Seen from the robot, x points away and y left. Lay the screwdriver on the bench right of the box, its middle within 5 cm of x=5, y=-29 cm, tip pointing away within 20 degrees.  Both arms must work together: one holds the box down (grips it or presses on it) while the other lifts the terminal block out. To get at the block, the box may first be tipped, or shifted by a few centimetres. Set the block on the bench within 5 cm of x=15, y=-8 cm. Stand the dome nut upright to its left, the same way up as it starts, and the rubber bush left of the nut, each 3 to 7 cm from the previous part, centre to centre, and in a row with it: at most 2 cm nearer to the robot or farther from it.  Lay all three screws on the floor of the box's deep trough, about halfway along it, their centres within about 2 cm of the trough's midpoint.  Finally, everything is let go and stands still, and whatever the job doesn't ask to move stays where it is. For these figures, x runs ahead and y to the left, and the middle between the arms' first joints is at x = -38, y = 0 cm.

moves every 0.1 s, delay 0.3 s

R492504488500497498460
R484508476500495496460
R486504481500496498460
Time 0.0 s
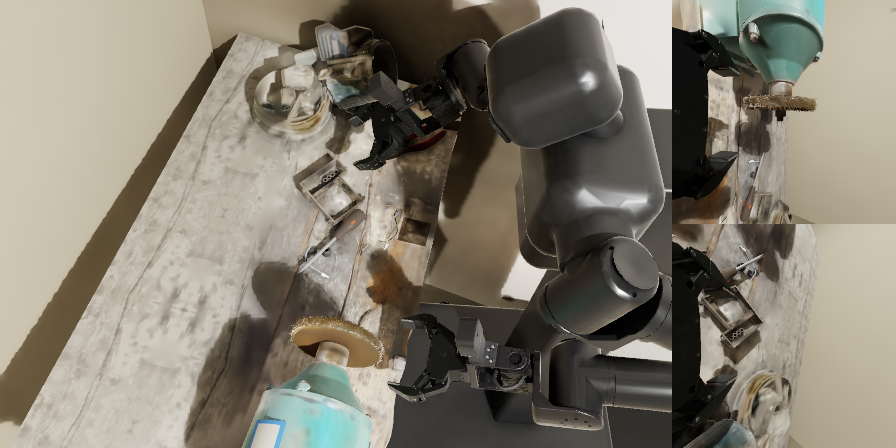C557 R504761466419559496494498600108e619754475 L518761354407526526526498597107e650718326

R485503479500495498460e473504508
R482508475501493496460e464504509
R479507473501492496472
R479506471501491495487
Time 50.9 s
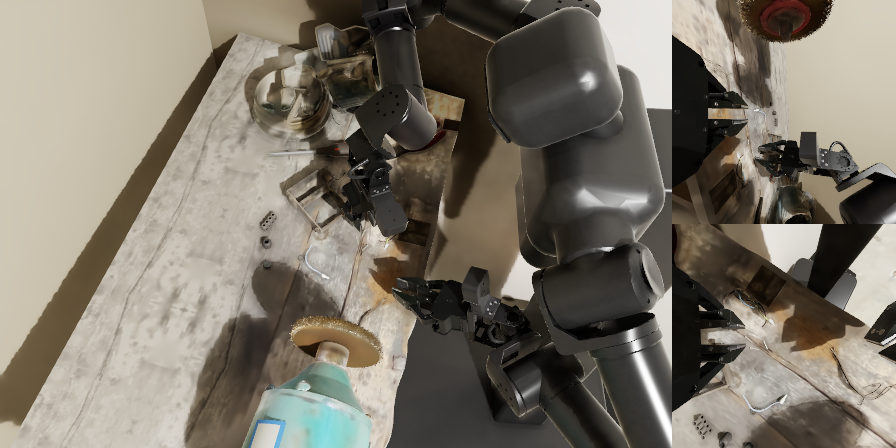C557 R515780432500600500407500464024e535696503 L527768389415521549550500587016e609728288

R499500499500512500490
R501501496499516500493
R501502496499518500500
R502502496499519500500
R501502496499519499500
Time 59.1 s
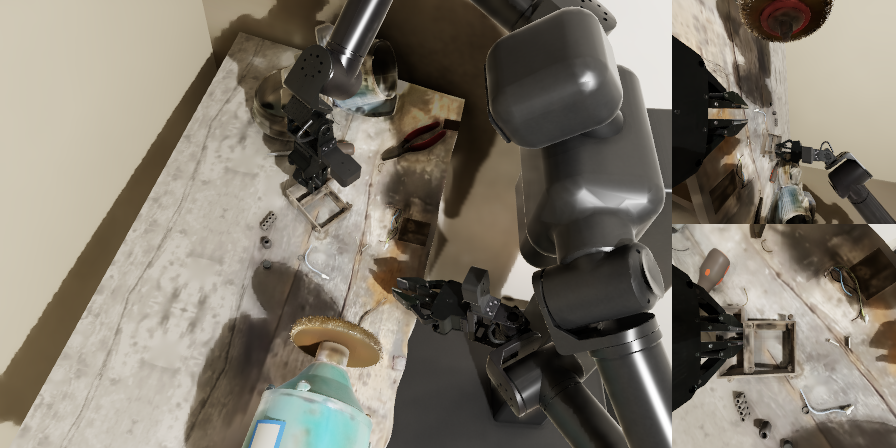C557 R488783458500600500424500435013e536671504 L527768389415521549550500587016e609728288

R512480480499506501500
R518489472499509500500
R520495473500507499500
R519498473500506500500
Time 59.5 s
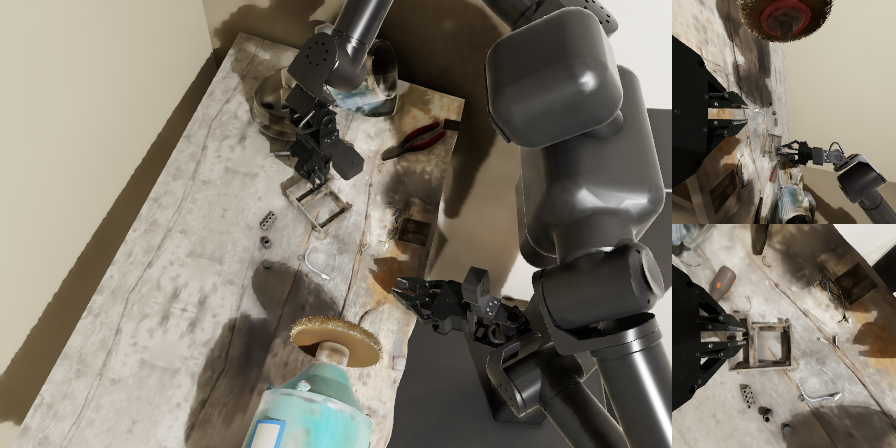C557 R490775456500600501422500438013e538667505 L527768389415521549550500587016e609728288

R521500471500508500500
R521501473499507500500
R520502472499507500500
R520503473500508499500e488503481
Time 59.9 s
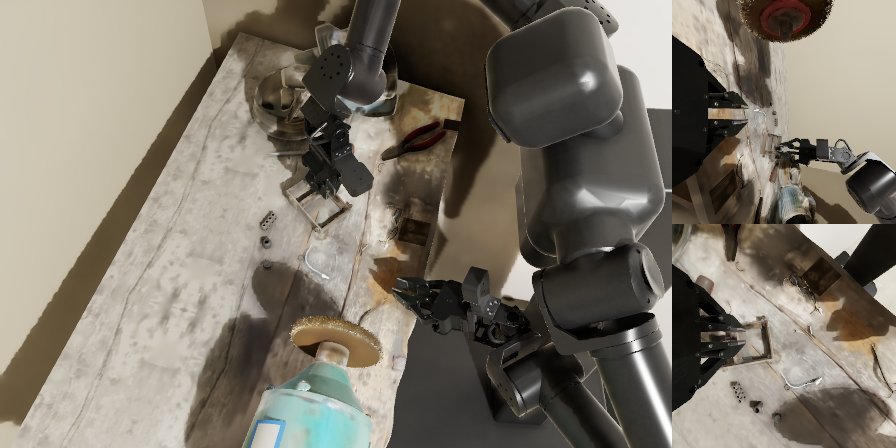C557 R497773446500600501414500448013e536665501 L527768389415521549550500587016e609728288

R520502474500506499500e488503481
R512501484500503500500
R509505488500503500500
R508508490500503500500
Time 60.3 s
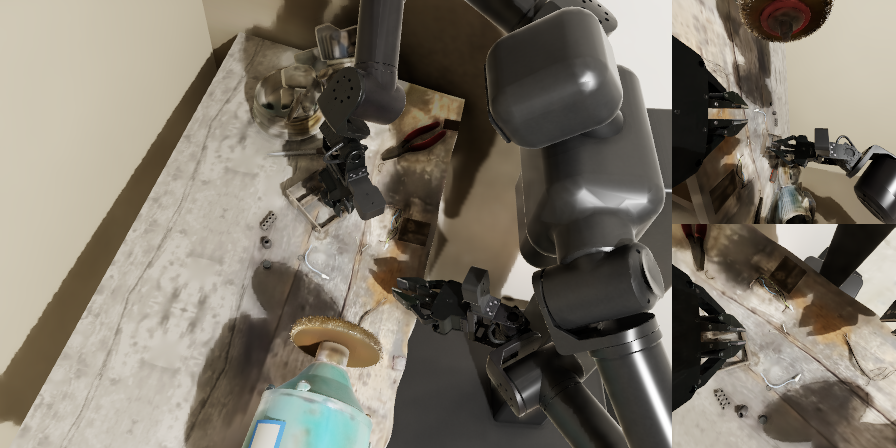C557 R504774436500600500409500459013e532667496 L527768389415521549550500587016e609728288

R509508489499502499500
R507506492499502499500
R506505493500502499500
R504504494
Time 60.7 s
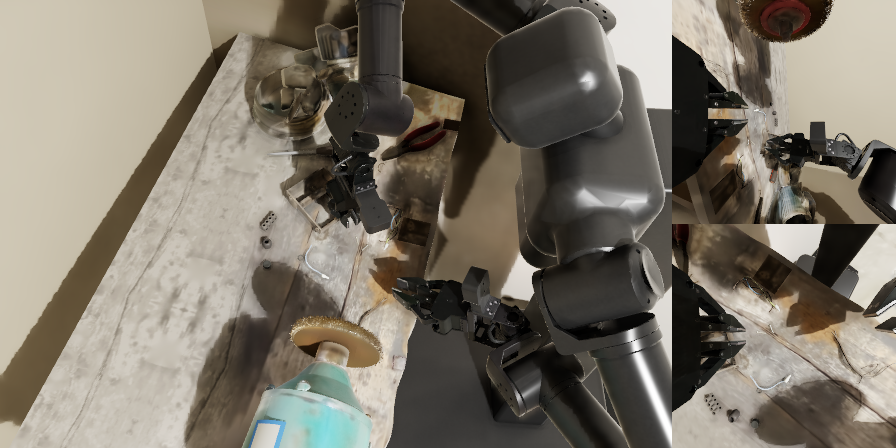C557 R507776431499600500407499463013e529670492 L527768389415521549550500587016e609728288

R504503494500502500500
R504503495
R505504495
R504503496500501499500
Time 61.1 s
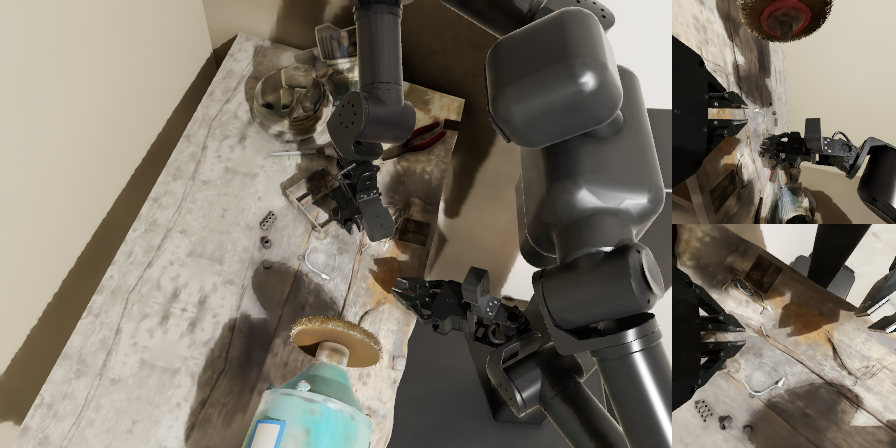C557 R509778428500600500406500465013e527672490 L527768389415521549550500587016e609728288

R502501498
hold
hold
hold
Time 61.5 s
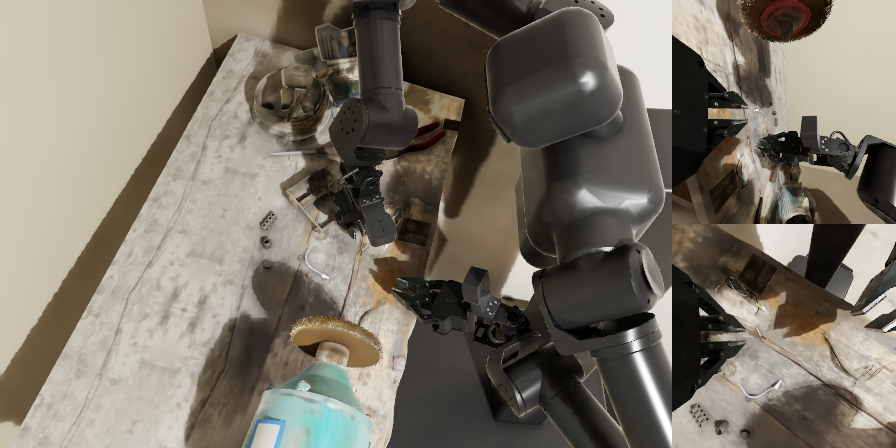C557 R511780427500600500406500466013e527674489 L527768389415521549550500587016e609728288

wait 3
R501504499
R502509497
R502507498
R502507499
R500507500
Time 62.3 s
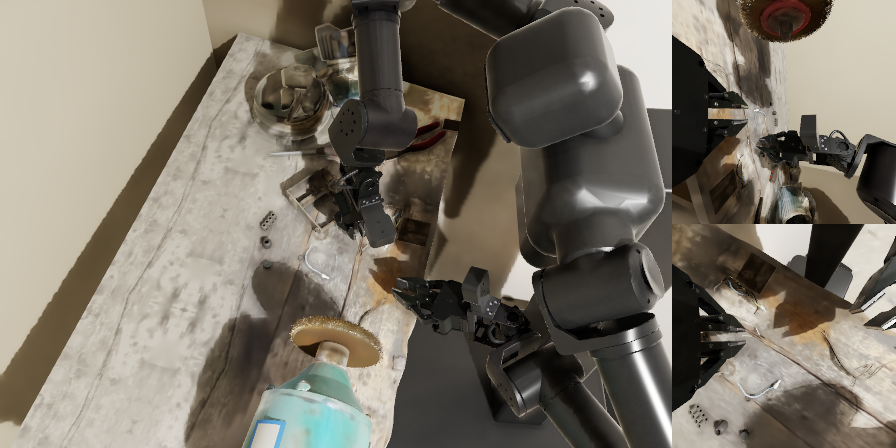C557 R511781426500600500406500467013e526675488 L527768389415521549550500587016e609728288

R500508501
R500508501
R500508500
R500508500
